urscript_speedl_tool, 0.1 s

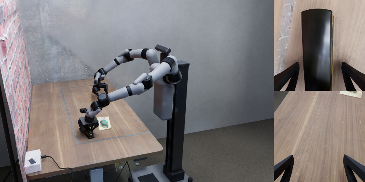R -275 751 1978, 43 58 -69, -85 -1 -53, 77. L -314 796 1456, -27 94 23, 82 10 56, 68. Base. Camera 819, 0 34 94, 100 0 0

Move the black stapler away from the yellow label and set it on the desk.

speedl(in_tool([0.000, 0.000, 0.000, 0.00, 0.00, 0.00]), a=5) # right
rq_move(32) # right
speedl(in_tool([0.000, 0.000, 0.000, 0.00, 0.00, 0.00]), a=5) # left
rq_move(60) # left
set_base([0.000, 0.000, 0.00])
